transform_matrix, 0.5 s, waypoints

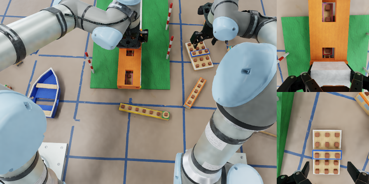R 592 -329 91, 0 0 -100, 26 -97 0, 87. L 525 7 166, 15 1 -99, -2 100 1, 77. Camera -4 -44 900, 39 1 -92, 5 -100 1
right matrix: 0.966 0.260 0.003 0.592 0.260 -0.966 0.001 -0.329 0.003 0.000 -1.000 0.091; gripper: 0.087
left matrix: -0.988 -0.016 0.151 0.525 -0.015 1.000 0.008 0.007 -0.151 0.006 -0.989 0.166; gripper: 0.077

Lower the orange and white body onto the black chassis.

right matrix: 0.962 0.274 0.007 0.592 0.274 -0.962 -0.003 -0.329 0.006 0.005 -1.000 0.091
left matrix: -0.988 -0.025 0.154 0.527 -0.026 1.000 0.000 0.007 -0.154 -0.004 -0.988 0.159; gripper: 0.037
